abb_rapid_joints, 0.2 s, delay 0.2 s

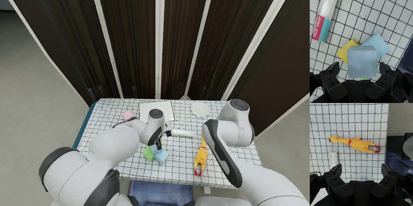R joints 0 -42 -1 -153 0 112 46, 331 -257 321, 1 1 -100, -100 3 -1, 85. L joints -23 -10 -5 -152 -3 142 1, 367 54 167, 0 -2 -100, -95 -32 1, 85. Camera -44 38 1094, 62 4 -78, 7 -100 0
T_ROB_R: MoveAbsJ [-0.5,-41.5,-0.9,-153.3,-0.1,112.5,46.0], vmax, fine, tool0;
T_ROB_R: g_MoveTo 84.9;
T_ROB_L: MoveAbsJ [-22.7,-9.8,-5.2,-152.1,-2.8,142.4,0.6], vmax, fine, tool0;
T_ROB_L: g_MoveTo 84.8;

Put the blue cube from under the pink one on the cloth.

T_ROB_L: MoveAbsJ [-22.6,-9.9,-5.7,-154.0,-2.0,144.1,-1.6], vmax, fine, tool0;
T_ROB_L: g_MoveTo 85.0;
